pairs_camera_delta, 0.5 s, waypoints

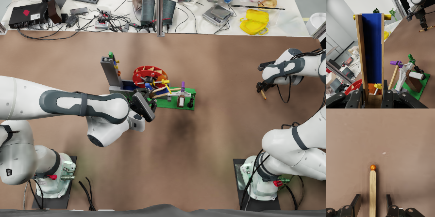R 639 -119 1277, -2 45 90, 97 -21 12, 44. L -40 -68 911, 56 -52 65, 51 83 22, 31. Camera 1092, 2 -44 -90

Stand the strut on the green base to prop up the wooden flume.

R: position x=+0 y=+0 z=-3 rotation rx=+0.1 ry=+0.1 rz=-0.1 grip=-1 | L: position x=+0 y=+0 z=+0 grip=-31
